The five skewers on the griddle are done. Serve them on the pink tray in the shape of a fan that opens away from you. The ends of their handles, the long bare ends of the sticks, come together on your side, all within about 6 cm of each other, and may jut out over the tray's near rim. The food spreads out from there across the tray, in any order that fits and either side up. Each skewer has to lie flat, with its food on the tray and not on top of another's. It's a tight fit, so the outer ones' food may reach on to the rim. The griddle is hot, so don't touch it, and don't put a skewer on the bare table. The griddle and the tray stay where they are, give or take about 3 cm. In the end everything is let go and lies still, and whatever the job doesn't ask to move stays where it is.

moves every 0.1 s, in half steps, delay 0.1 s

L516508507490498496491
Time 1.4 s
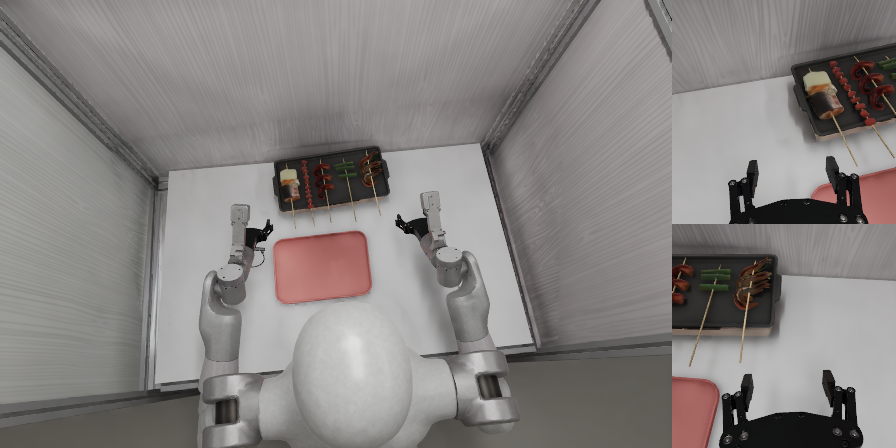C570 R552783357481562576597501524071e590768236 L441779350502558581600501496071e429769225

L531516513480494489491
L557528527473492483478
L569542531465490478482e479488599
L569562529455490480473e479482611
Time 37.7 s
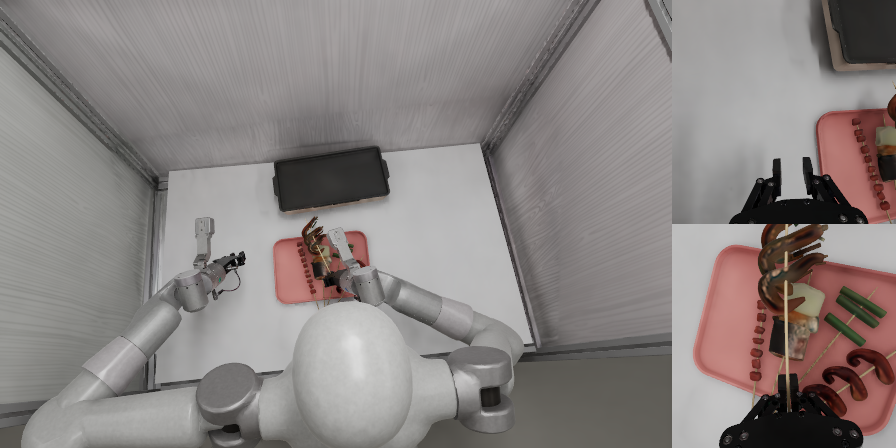C570 R493802316462587531588523543003e591763269 L428790328515582555597476509022e382704229

R440536415496486502498
R451534430496490500498
R468530452498494498498
R476524467498494500498e488504499
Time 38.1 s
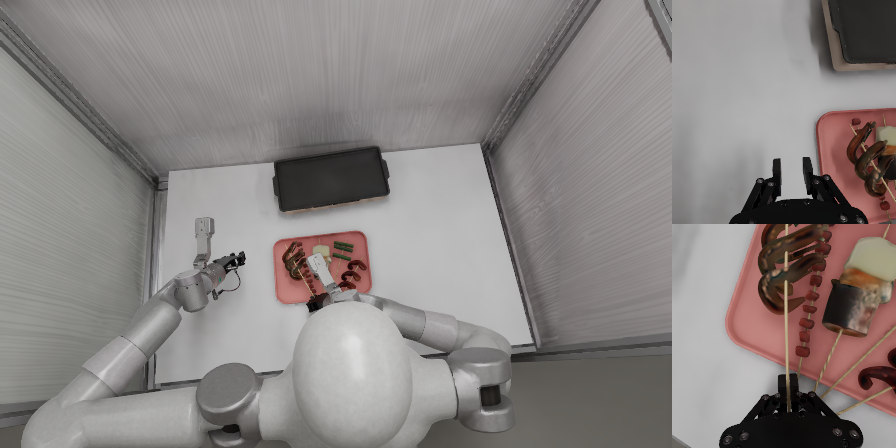C570 R480809299459588526583524550003e584767265 L428790328515582555597476509022e382704229

R489516483e496500504
R496504498
hold
hold
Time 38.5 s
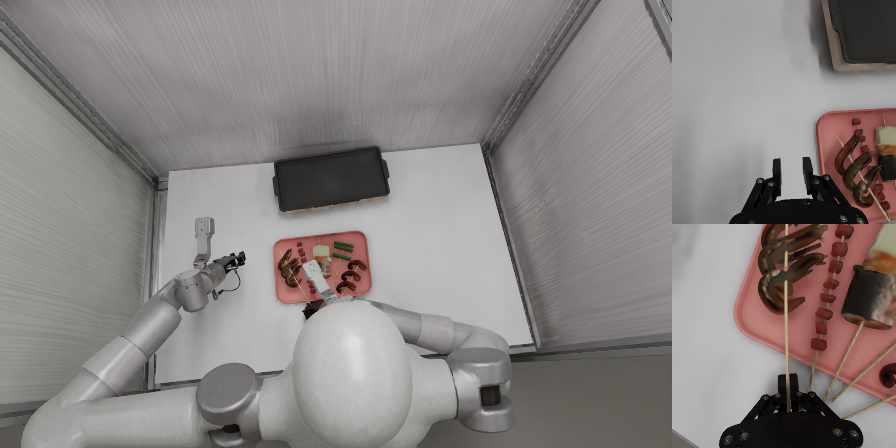C570 R478811295459588524582524552003e583767265 L428790328515582555597476509022e382704229

hold
R496514506
R492528510504498502498
R494530506
R502526500
R502516500500500498514
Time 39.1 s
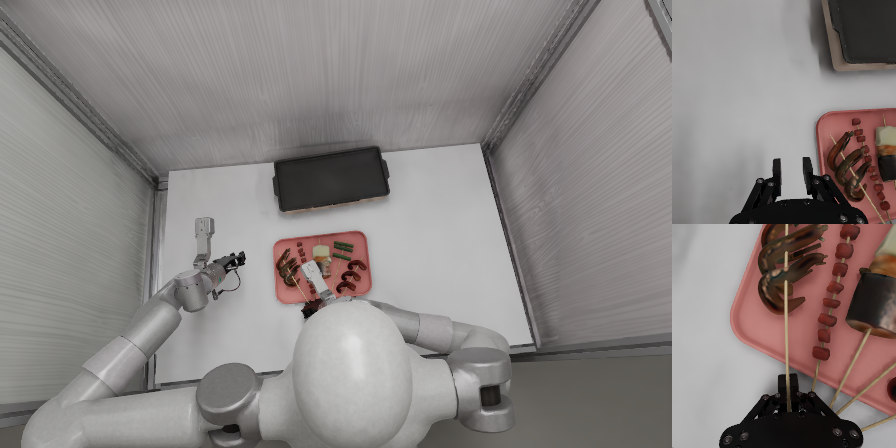C570 R476816296457587525581524553003e583767265 L428790328515582555597476509022e382704229

R502508500498500498510
R500502500500500500506
hold
hold
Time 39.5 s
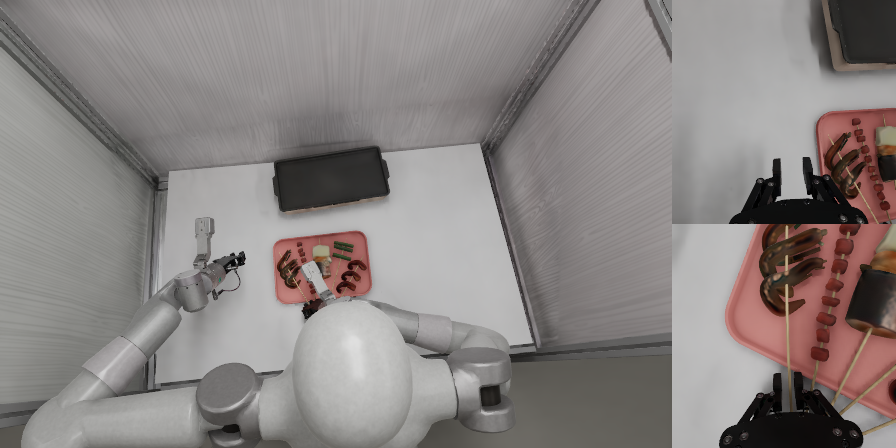C570 R476817297458587525581524553013e583767265 L428790328515582555597476509022e382704229

hold
hold
R500482498
R500460500
R521470517500506502500
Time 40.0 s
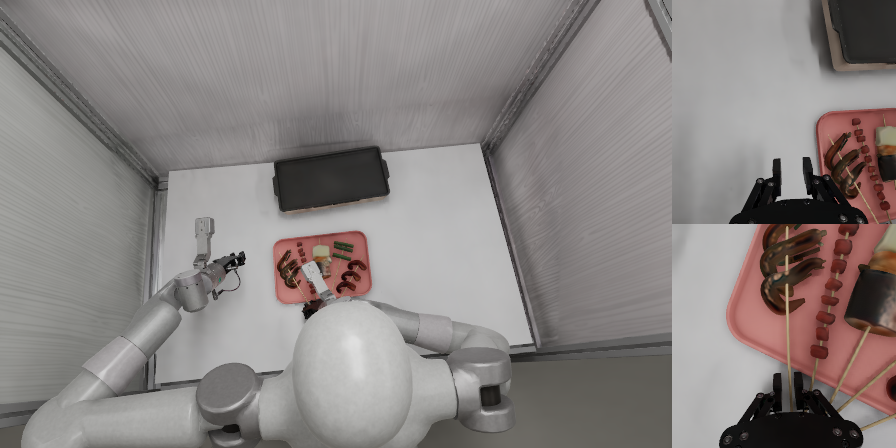C570 R477815296459587525581524553013e583767265 L428790328515582555597476509022e382704229

R540488534502510502500
R576496550504516500500
R593488558504522500500
R603478565504524500506e569476475
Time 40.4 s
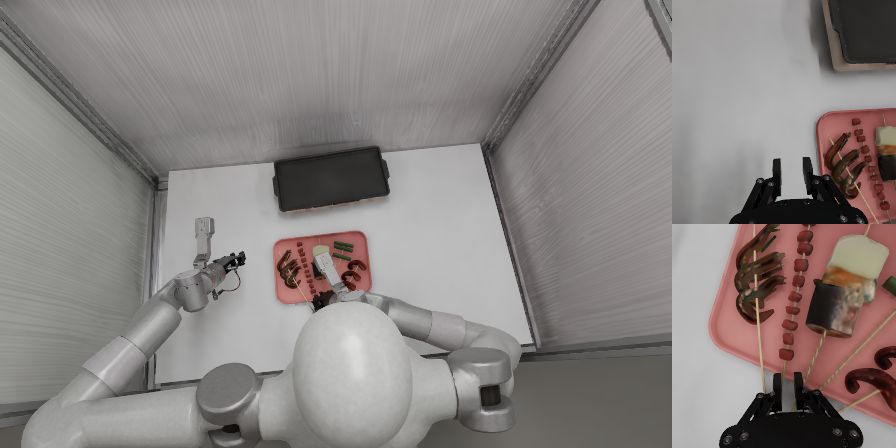C570 R487811304459586530585524546013e591764264 L428790328515582555597476509022e382704229

R601470563504522500506e565474475
R599466559502522500506
R597462561504522500500
R597456563506522500500
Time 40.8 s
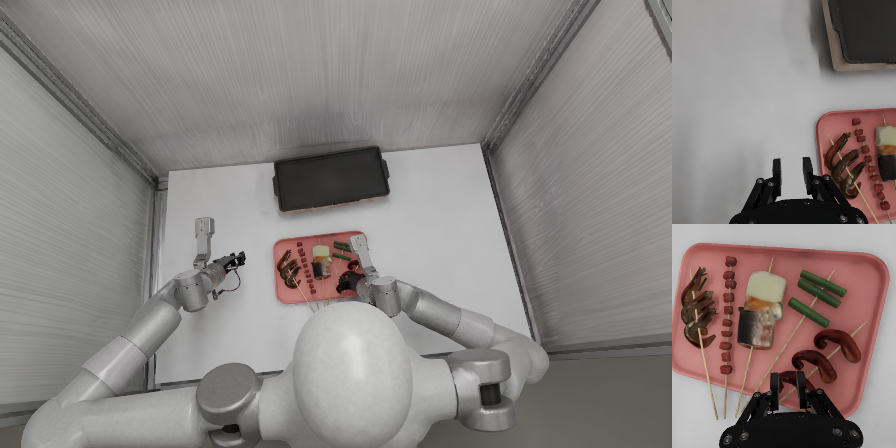C570 R507804317464585538591524533019e604758261 L428790328515582555597476509022e382704229

R595456560504522500500
R597456561504522500505
R597456563506522500505
R586466554506518500500
